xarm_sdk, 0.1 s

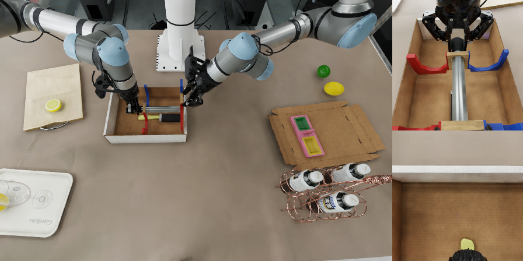R 406 -196 86, 0 0 -100, -100 2 0, 35. L 410 7 162, -1 -57 -82, -100 2 1, 54. Camera 855 -9 799, -43 7 -90, 6 100 5
right.set_servo_cartesian([406.1, -196.0, 86.5, -179.9, 0.1, -91.1])
right.set_gripper_position(336)
left.set_servo_cartesian([410.4, 6.8, 162.2, 179.6, -34.7, -90.8])
left.set_gripper_position(521)

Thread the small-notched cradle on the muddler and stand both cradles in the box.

right.set_servo_cartesian([406.1, -195.6, 86.7, -179.9, 0.3, -91.1])
right.set_gripper_position(0)
left.set_servo_cartesian([410.6, 8.5, 118.6, 179.7, -34.8, -91.0])
left.set_gripper_position(133)
